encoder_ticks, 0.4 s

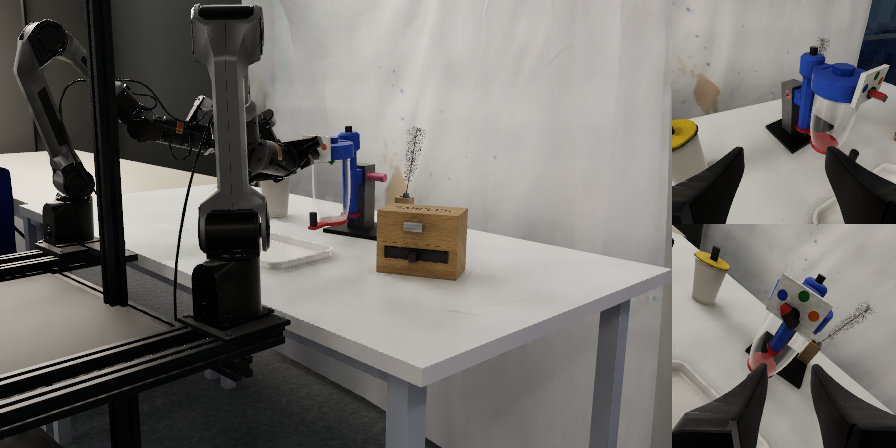R joints 45 92 -33 37 -48 -50, 328 -34 189, 89 42 -19, 46 -75 48, 35. L joints -10 74 -22 30 -36 -22, 344 194 202, 89 -38 -26, -40 -92 -2, 70. Camera -523 -1103 349, 65 73 -20, 75 -66 0
2565,3090,1675,2465,1505,1477,35,1936,2889,1796,2387,1636,1802,70

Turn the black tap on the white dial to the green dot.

2652,3115,1605,2675,1392,1155,35,1939,2891,1808,2385,1664,1797,70
